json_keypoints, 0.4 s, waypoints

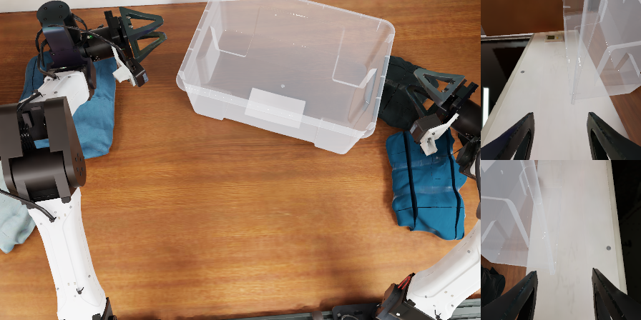R 411 -341 158, 75 66 -5, 3 4 100, 48. L 566 137 158, 26 -97 -2, 3 3 -100, 48. Camera -9 29 876, 37 -4 -93, -8 -100 1
{"right": {"points": [321.6, -421.1, 163.3, 410.2, -342.7, 123.8, 412.1, -340.1, 191.8]}, "left": {"points": [534.6, 252.5, 160.3, 566.7, 137.5, 124.5, 564.5, 135.7, 192.1]}}

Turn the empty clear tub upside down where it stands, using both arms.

{"right": {"points": [318.7, -408.7, 147.2, 409.3, -333.5, 106.1, 410.5, -328.6, 173.9]}, "left": {"points": [534.3, 245.1, 129.7, 566.5, 130.3, 92.9, 566.9, 128.8, 161.2]}}
